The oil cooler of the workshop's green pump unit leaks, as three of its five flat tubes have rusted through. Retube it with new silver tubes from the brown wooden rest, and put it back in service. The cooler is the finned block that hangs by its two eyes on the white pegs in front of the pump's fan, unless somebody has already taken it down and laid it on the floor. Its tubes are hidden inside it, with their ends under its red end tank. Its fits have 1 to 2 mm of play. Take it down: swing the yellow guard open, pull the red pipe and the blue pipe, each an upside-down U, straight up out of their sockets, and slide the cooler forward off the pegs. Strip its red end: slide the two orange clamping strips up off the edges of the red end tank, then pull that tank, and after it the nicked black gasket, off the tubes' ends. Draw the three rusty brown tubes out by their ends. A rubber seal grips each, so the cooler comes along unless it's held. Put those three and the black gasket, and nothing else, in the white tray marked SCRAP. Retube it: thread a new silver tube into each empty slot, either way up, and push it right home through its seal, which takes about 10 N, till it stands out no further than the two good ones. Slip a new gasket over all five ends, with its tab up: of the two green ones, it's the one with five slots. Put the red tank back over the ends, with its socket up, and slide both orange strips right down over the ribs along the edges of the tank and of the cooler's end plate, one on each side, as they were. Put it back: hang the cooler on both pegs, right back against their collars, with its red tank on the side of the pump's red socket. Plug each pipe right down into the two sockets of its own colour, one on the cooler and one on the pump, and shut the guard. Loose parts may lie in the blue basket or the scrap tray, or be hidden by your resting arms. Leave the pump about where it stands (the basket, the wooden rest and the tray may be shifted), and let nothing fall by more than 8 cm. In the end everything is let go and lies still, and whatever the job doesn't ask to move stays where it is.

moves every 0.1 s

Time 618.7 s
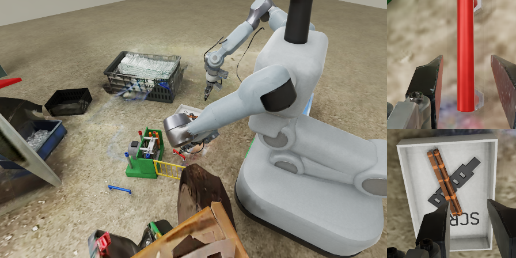C545 R522721534485599507462501407028e597588557 L479761452445583513561529574033e488640379

L496505501
L497505502
L497505502
L497504501
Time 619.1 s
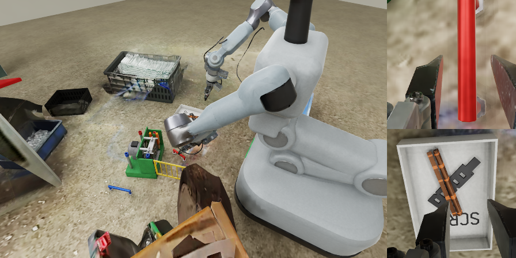C545 R522721534485599507462501407028e597588557 L478763452445583513561529574033e488641380

L497503501
L498503502
L498504502
L498504502
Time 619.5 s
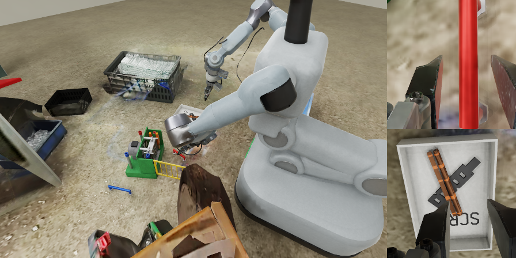C545 R522721534485599507462501407028e597588557 L477765452445583513561529574033e488641380

L498504502
L498503502
L498503501
L497503501
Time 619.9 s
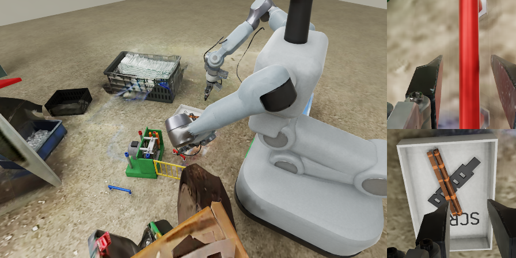C545 R522721534485599507462501407028e597588557 L476766452445583513561529574033e489642381

L497504502
L498503502
L499502502501500500467
L500500501501500500467
